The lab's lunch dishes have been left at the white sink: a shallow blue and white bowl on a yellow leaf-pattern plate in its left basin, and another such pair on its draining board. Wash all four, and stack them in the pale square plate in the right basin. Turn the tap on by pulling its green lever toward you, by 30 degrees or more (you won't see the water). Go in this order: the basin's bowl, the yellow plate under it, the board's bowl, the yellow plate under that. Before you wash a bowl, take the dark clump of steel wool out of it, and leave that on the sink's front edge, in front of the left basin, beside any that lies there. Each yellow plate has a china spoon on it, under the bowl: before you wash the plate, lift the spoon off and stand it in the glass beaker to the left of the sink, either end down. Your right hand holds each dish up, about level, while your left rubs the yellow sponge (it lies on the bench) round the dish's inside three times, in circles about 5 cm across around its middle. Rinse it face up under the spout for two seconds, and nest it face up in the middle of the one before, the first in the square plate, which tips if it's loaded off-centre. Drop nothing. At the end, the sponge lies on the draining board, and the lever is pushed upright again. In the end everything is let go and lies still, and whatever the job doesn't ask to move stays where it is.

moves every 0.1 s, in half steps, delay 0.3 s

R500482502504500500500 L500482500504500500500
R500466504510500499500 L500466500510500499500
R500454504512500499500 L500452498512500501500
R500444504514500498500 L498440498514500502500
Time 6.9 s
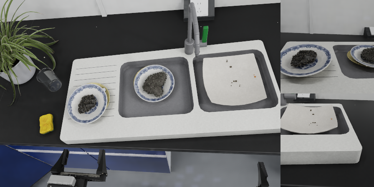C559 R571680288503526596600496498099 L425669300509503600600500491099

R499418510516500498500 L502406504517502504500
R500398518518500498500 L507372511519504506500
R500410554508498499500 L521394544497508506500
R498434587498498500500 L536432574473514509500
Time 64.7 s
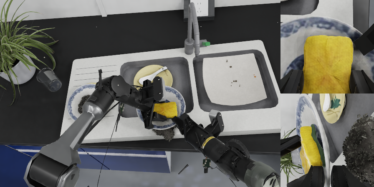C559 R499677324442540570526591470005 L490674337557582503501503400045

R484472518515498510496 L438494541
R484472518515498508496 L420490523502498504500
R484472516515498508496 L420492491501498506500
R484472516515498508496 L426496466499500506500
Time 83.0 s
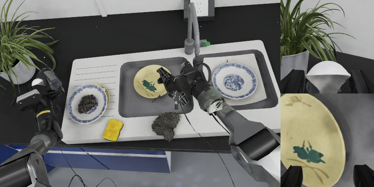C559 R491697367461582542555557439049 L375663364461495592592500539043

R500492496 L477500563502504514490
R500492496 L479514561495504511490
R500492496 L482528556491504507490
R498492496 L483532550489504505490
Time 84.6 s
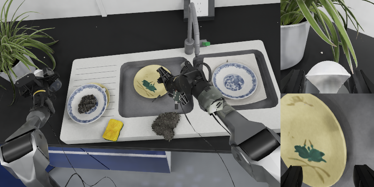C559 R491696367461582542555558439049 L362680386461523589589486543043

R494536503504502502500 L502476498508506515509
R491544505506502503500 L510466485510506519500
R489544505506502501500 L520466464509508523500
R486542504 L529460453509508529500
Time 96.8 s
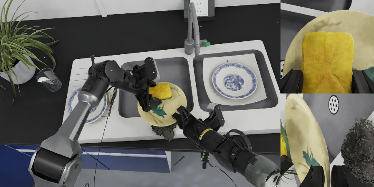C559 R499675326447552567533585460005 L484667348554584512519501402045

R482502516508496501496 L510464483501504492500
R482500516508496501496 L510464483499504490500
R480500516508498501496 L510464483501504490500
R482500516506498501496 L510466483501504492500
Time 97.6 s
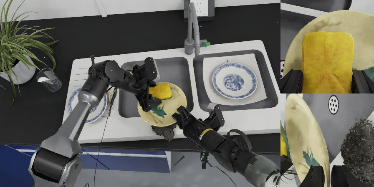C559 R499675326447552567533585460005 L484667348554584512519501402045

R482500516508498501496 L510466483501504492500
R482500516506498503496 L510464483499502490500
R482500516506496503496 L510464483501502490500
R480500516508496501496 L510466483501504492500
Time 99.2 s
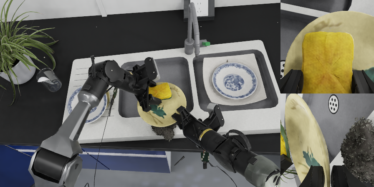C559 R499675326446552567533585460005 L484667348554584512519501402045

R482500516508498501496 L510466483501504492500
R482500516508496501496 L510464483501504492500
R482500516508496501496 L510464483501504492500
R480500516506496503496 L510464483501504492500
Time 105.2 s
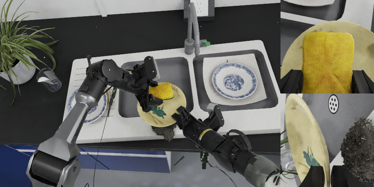C559 R499675326447552567533585460005 L485663345557582510518500402045

R482500516508498501496 L498528482503498506500
R482500518508496501496 L499544476503498508500
R482500518506498503496 L502550480503500508500
R482500516508496503496 L501550488503500508500
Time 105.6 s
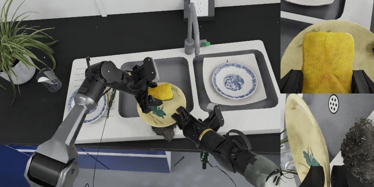C559 R499675326447552567534585460005 L485663344557581511519500402045

R482500518508498501496 L500544496503500506500
R484500518508498501496 L498542500
R484500518508498501496 L498530502502502504514
R482500518508498501496 L500520502502502504511
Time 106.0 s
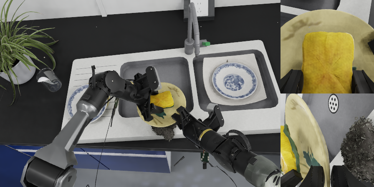C559 R499675325446552566533585460005 L485669340555583512519501402045

R482500518508496501496 L502512500500500502505
R482500516508496501496 L502512500
R482500516506498503496 L502512500
R484500518508498503496 L502514500
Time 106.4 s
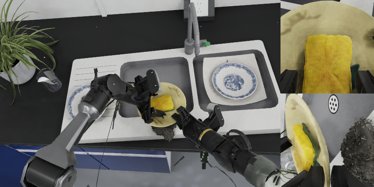C559 R499675326447552567533585460005 L485672340554583512519502402056

R484500518508498503496 L504514502
R484500518508498503496 L506514503
R484500518508498503496 L506512503500500502484
R484500518508498503496 L506512503500500502484
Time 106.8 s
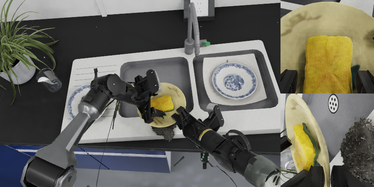C559 R499675326446552566534585460005 L485672340554583513519502402056

R484498518508498503496 L504514504500500502492
R482498518508498503496 L504514504
R486494516506498503496 L504512504
R485492514508498503496 L504514502
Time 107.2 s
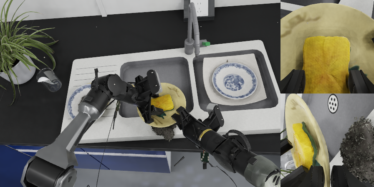C559 R499675326447552566534585460005 L485672340554583513519503402041

R485490514508498503496 L500500500500500500500
R485490514508498503496
R485490514508498503496
R485490514508498503496 L500504500
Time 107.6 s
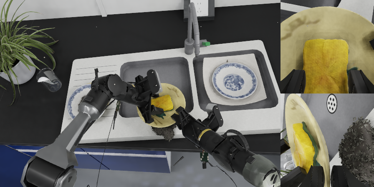C559 R499676326447553566534585460005 L485672341554583513519503402041

R485490514508498503496 L498506500
R485490514506498503496 L498504500
R485490514506498503496 L498506500500500502516
R485490514506498503496 L498506500500500502516
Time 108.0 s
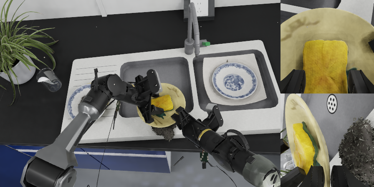C559 R499676326447553566534585460005 L485671340555583513519503402041

R487492513508498503496 L500518500498500502508
R487492513506498503496 L502532502498500504500
R487492513506498503496 L502538502
R487492513506498503496 L502542502
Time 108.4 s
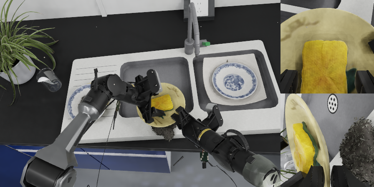C559 R498676326446552566534585460005 L485671340555583513519503402056

R487492513508498503496 L504536500496500504484
R487492513508500503496 L504530500496500504484
R487492513508498503496 L504526498496500504492
R487490513508498503496 L502524498
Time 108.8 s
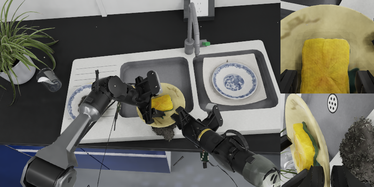C559 R498676326446552566534585460005 L485673341554583514519504402053

R487492513506498503496 L502524498
R487492513508498503496 L502524498
R487492513506498503496 L500524500
R487492513508498503496 L500524500
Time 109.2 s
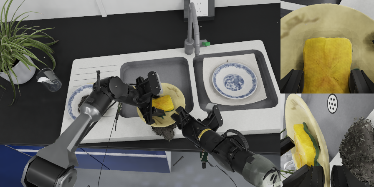C559 R498676326446552566534585460005 L485674341554583514519504402044

R487490513508498503496 L500522498
R487490513508498503496 L500522500
R487492513506498503496 L500524500496500504507
R487492513506500503496 L500524500
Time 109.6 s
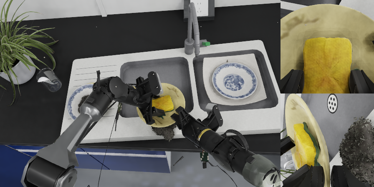C559 R498676326446552566534585460005 L485674341554583514519504402044

R487492513506500503496 L500522498
R487492513508498501496 L500522500
R487490513508498503496 L500522500
R487490511508498503496 L500522500
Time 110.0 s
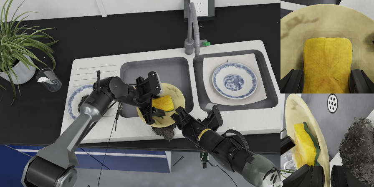C559 R498676326446552566534585460005 L485674341554583514519504402044

R487492511506498503496 L500522500
R487490513508498503496 L500522498
R487490513508498503496 L500520498
R487488513508498503496 L500516500
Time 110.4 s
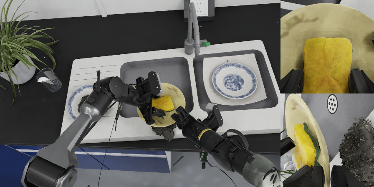C559 R498676326447552566534585460005 L485674341554583514519504402044

R487488513508498503496 L500514500
R487488513508498503496 L500514498
R487486513508498503496 L500514498
R487486513508498503496 L500512498
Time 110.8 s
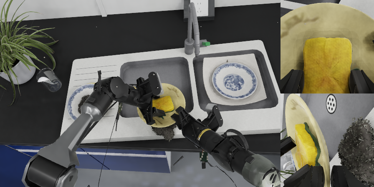C559 R498677326447553566534585459005 L486675341554583513519503402044

R487486511508498503496 L500512498
R487484511508498503496 L498512498
R487484511508498503496 L498510498
R487484511509498505496 L500510498
R487484511509498505496 L500512498
R487484511509498505496 L500510498
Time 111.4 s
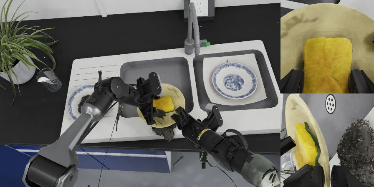C559 R498677326447553566535585460005 L486675341554583513519503402044

R487484511509498505496 L498510498
R489484511509498505496 L498510498
R489484511509498505496 L500510498
R489484511509500505496 L500512498
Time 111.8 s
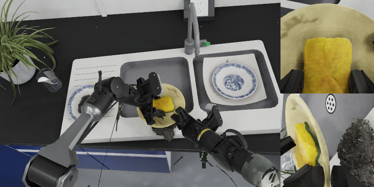C559 R498677326447553566535585460005 L486675341554583513519503402044

R489484511509500505496 L498510498
R489484511508498503496 L498510498
R489486511507498505496 L498512498
R489486511507498505496 L498512498
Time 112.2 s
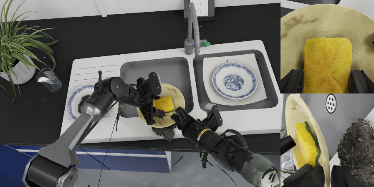C559 R498677326447553566535585460005 L486675341554583513519503402044

R489484511507500505496 L498512498
R489484511508500503496 L498512498
R489484511508500503496 L498510498
R489484511509498505496 L498510498
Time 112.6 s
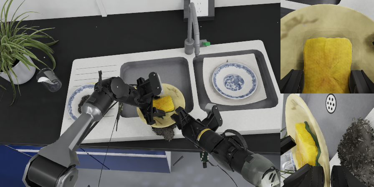C559 R498677326447553566535585460005 L486675341554583513519503402044

R487484511507498505496 L498508496
R487484511507498505496 L498508496
R489482511509498505496 L498506498
R489482511509500505496 L500506498
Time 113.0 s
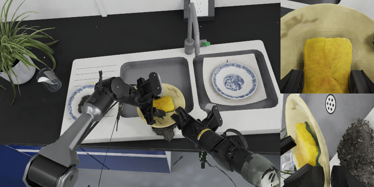C559 R498677326447553566535585460005 L486676341554583513519503402044

R489482511509500505496 L500506498
R489482511508498503496 L504500504498512496500
R489482511509500505496 L509496509499522492500
R489482511509498505496 L513492511498532486500
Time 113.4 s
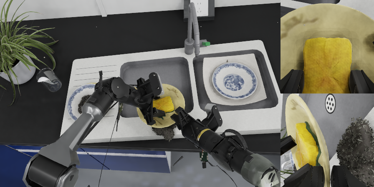C559 R498677326447553566535585460005 L486676341554583513519503402044

R487480511509498505496 L519488510500536482500
R487480509509498505496 L501494528500524484500
R485478508511496505496 L481502544500514486500
R487478508511496505496 L458498523501506492500
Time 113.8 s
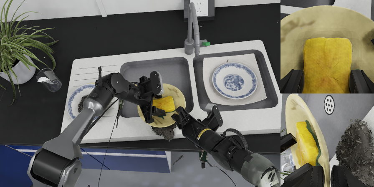C559 R499678327447554566534584459005 L487676342557582506508501400044

R485478506511496505496 L437494497
R487476506511498507496 L440498468502498500500
R487476508511498507496 L452500447500498502500
R493476511509500507496 L489504439
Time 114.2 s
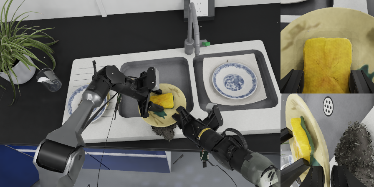C559 R499678327448554566535584459005 L485677346563578500499501400044

R493474513509502509496 L519506434496500502500
R493476513509502509496 L547506451
R493476513509502509496 L567508468
R493474513509502509496 L566504501496502496500
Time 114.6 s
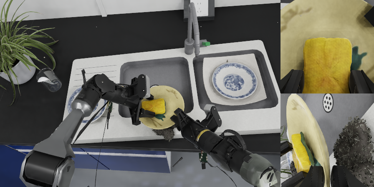C559 R498679326447554565537584460005 L479677340562578504502504400044

R493472513509502511496 L563500523
R491470513511500511496 L537496544
R487468511511500511496 L514494555495502494500
R487468511513498509496 L479492551
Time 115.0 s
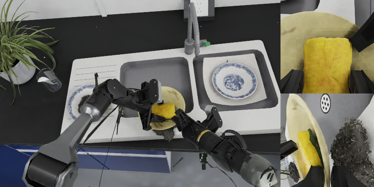C559 R499680325448555565537583459005 L487678336561579503501503400044

R485468510513496507496 L455490545
R485468510513498507496 L434488521
R483468508513498507496 L425488494
R485468508513498507496 L438490465500500500500
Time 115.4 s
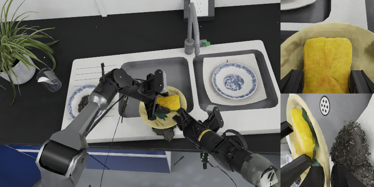C559 R500680326448555565535584458005 L491678345563578501500501400044

R487468509513498509496 L450492445
R491468513511500509496 L481498434498500502500
R494468515511500511496 L508502429
R494470515511502511496 L538506445
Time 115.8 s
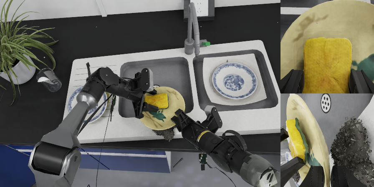C559 R498680325447555565537584460005 L481677345563578502501503400044

R494468515509502511496 L560510457494502501500
R496470515509502511496 L567504491496502498500
R494468515509502511496 L568498515498502496500
R491466513511502511496 L547496539
